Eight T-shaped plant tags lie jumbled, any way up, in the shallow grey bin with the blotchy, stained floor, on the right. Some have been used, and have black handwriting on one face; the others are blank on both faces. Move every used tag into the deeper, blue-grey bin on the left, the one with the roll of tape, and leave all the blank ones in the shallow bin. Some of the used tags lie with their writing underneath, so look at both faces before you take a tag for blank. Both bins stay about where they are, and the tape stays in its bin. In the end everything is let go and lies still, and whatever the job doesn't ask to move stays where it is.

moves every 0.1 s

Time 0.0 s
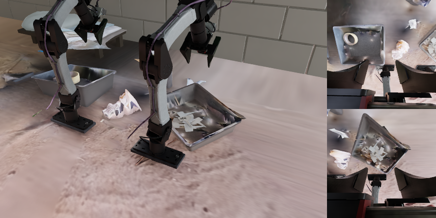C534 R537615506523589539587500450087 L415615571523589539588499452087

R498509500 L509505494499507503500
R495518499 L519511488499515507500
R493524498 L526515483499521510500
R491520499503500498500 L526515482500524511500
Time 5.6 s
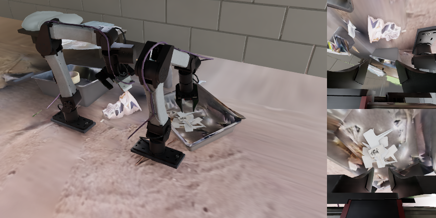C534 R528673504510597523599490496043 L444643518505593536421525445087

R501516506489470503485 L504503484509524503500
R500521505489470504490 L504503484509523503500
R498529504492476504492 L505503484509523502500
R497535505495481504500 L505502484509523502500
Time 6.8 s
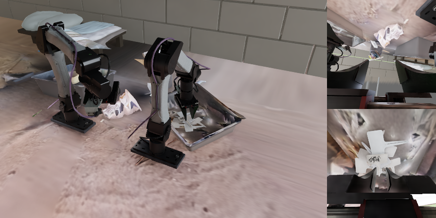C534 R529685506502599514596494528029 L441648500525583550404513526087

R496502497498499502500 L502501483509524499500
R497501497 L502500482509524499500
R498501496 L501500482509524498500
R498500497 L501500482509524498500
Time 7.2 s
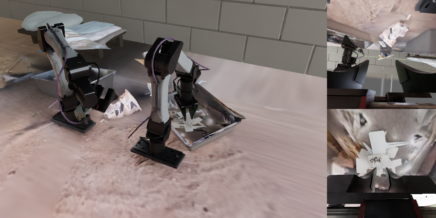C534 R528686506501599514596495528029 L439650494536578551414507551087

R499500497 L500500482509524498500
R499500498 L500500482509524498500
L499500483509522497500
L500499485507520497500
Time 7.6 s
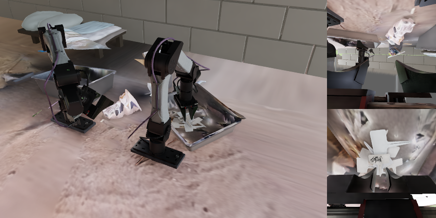C534 R528686506501599513596496529029 L437651489548573548430499571087

L501498487506516497500
L502497491503511497500
L502498492503510497500
L501498492503510497500
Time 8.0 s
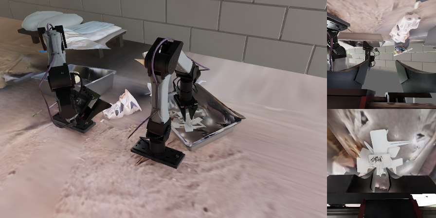C534 R528686506501599513596496529029 L436651487554571545439495579087

L500499490504511497500
L499498489504512497500
L500498492503509497500
L502498495501506497500
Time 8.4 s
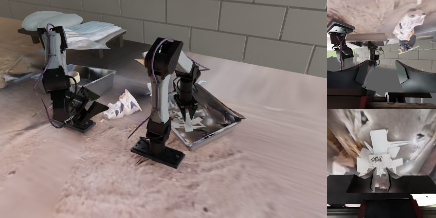C534 R528686506500599513596496529029 L435652484559569543448492585087

L503498497500503497500
L503497498499502498500
L503497497
L503497497
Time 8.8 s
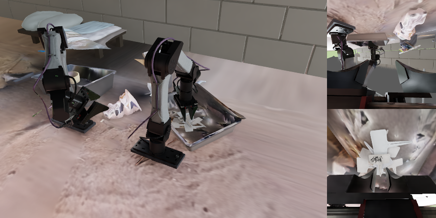C534 R528686506500599513596496529029 L436651484560568542449492586087

L502498498
L502499498
hold
hold
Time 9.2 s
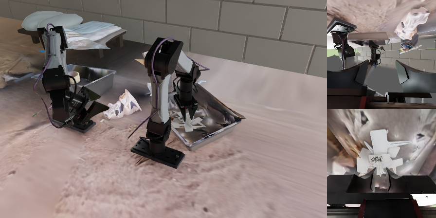C534 R528686506500599513596496529029 L436651484561568541450493586087

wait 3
R499503500
R497505499
R497508499
R499510500
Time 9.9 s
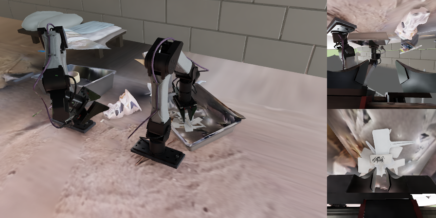C534 R527687505500599511596497529029 L436651484561568541450493586087

R501510502
R502510504
R502510504
R502512503
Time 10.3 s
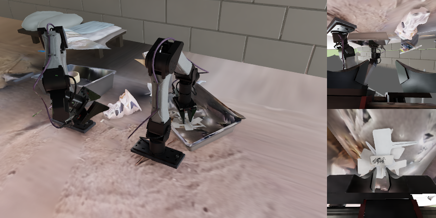C534 R526688505500599511596497529029 L436651484561568541450493586087

R502512502502501500470
R502512502502501500470
R503512503502500499482
R502511502502500499490
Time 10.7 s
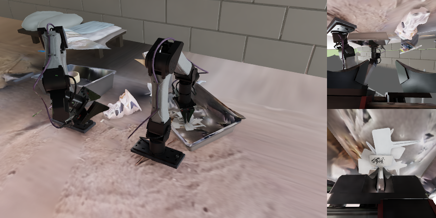C534 R526689505500599511596497529011 L436651484561568541450493586087

R502511502502500500490
R503511502502500500490
R502511502
R502511502
R502511502
R502511502
R502511502
R502511502
R502511502
R502511502
R502511502
R502511502
R502511502
R502511502
R502511502
R500487503
R498463503
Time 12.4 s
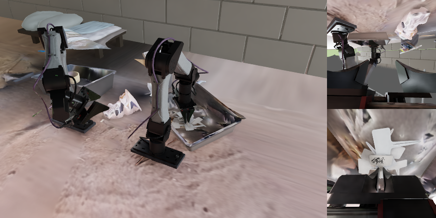C534 R526688504500599510596497529011 L436651484561568541450493586087

R488443508505497498490
R478427513508495497490
R463427515510492497490
R453436511509491499490
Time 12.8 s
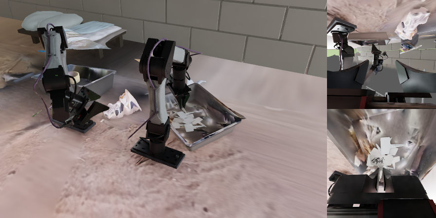C534 R518670510501598519593492537011 L436651484561568541450493586087

R447444509508491500490
R446447509509492501490
R446446513511492501490
R446447515513492502490
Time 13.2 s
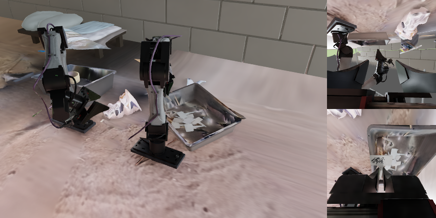C534 R499656515496597526586490550011 L436651484561568541450493586087

R452454514513494502490
R459461513512495502490
R469468511511497502490
R470471513512497502490
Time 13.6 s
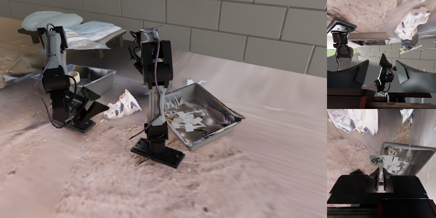C534 R484647518491594532580488558011 L436651484561568541450493586087

R467474516512496502490
R463477518513495503490
R461480521514494503490
R460484525515494504490
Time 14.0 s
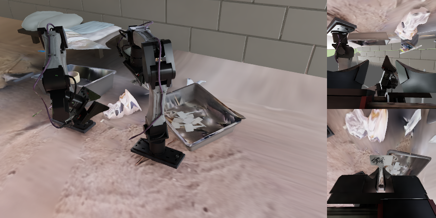C534 R472645519487593535575486565011 L436651484561568541450493586087

R458485530516494504490
R456484532517494505490
R455483533518494506490
R453481534518494507490
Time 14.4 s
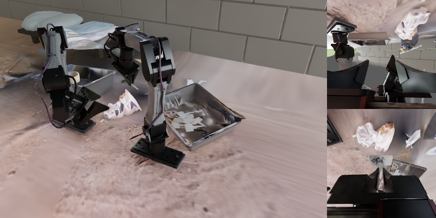C534 R460646522482590539568482572011 L436651484561568541450493586087

R453480535518494508490
R451479535518494509490
R451479534518494510490
R450477534518493510490
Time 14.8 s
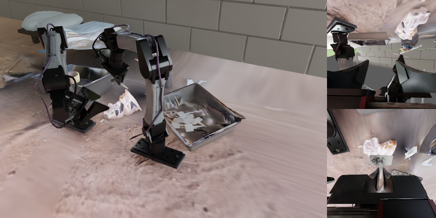C534 R446647527475586544561479576011 L436651484561568541450493586087

R448476534518493511490
R448476535517493511490
R448475536517493512490
R449475539516494512490
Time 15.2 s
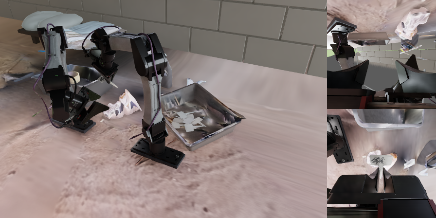C534 R433648532467582547556477579011 L436651484561568541450493586087

R449474541516494512490
R450473544515495511490
R452473545514495510490
R455472548513496510490
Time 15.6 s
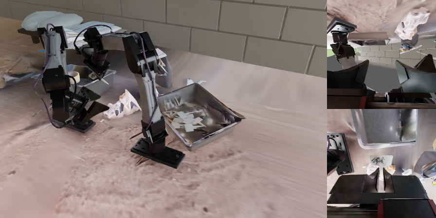C534 R421647542462578550555475580011 L436651484561568541450493586087

R458474548512497509490
R460474548512497508490
R462476548511498508490
R463477547511498507490
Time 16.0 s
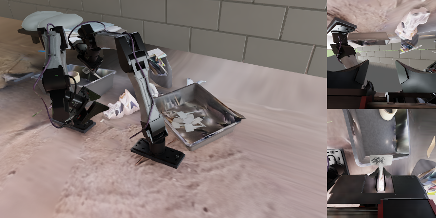C534 R411646554459574554555473579011 L436651484561568541450493586087

R465478546510498507490
R467485544508498505490
R470491542507498504490
R474504537505498503490
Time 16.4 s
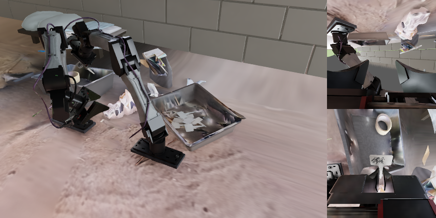C534 R400645567456570557556471578011 L436651484561568541450493586087

R478513533505498502490
R481520531504498502490
R481521531505498503490
R482521530505499503490
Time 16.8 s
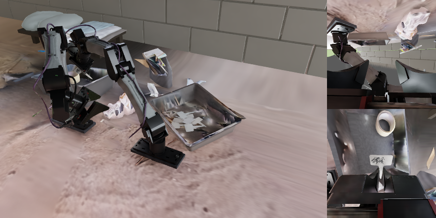C534 R395658572458572555555472579011 L436651484561568541450493586087

R482520528505498504490
R484520527506498504490
R486522524505498504490
R487520522505498504490
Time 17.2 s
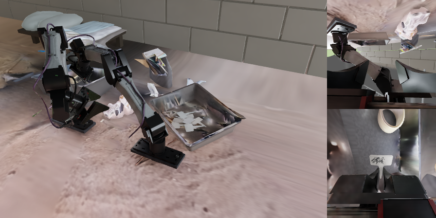C534 R393671575461576552554473580011 L436651484561568541450493586087

R488516521506498505490
R488509521507498505490
R489498520507498506490
R490501518506498505490
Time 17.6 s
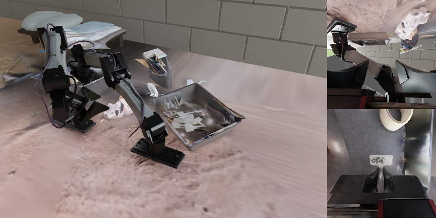C534 R392678576461577551554474580011 L436651484561568541450493586087

R491502518506498505490
R490500518506498505490
R490497518507498506490
R490495518507498506490
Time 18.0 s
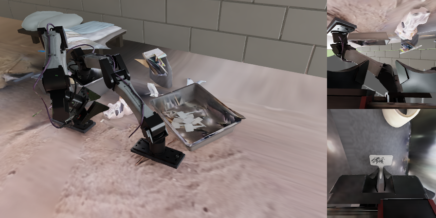C534 R392683576462578550553474580011 L436651484561568541450493586087

R490495518507499506490
R491498517506498505490
R492501517505498504490
R492498517506499504490
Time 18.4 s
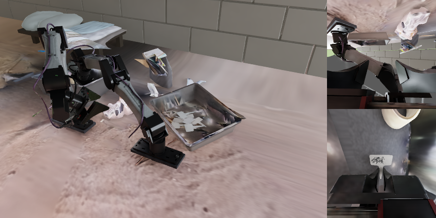C534 R391684577461577551554474580011 L436651484561568541450493586087

R493497515505499504490
R495496513505499504490
R496496514505499504490
R495496514505499504490
R495496514505499504490
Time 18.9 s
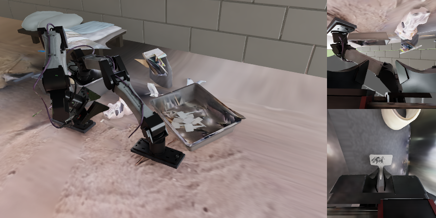C534 R391684578461576551554473580011 L436651484561568541450493586087

R494496512505498504490
R495495511504499503490
R497494509503499503490
R499495506
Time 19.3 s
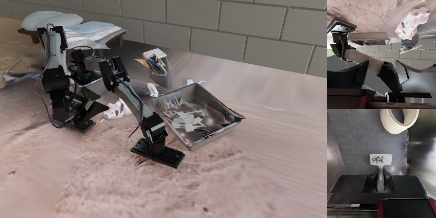C534 R389684580458574553553472580011 L436651484561568541450493586087

R501495503
R501496501
R501497499
R500497498
R500497498
R500497498
R500498498
R500498498
R500498498
R500498498
R500498498
R501498499
R501498499500500500519
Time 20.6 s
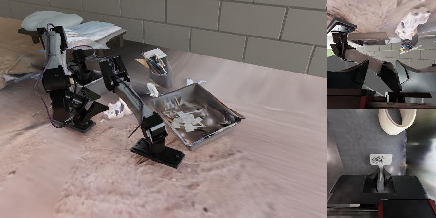C534 R390684581458573554553472580011 L436651484561568541450493586087

R501498499500500500519
R501498499500500500516
R501498499
R501498499
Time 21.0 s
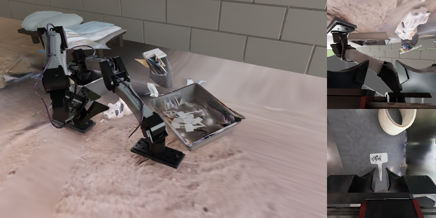C534 R390684581458573554553472580028 L436651484561568541450493586087

R501498499
R501498499
R502474497502500501500
R503448496504500503500
R505424494506500505500
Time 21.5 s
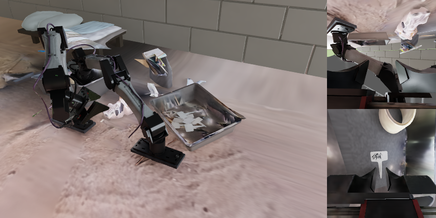C534 R391679580458573553553472580028 L436651484561568541450493586087

R506410494508500506500
R513414485506500505500
R520427476503500502500
R527447467
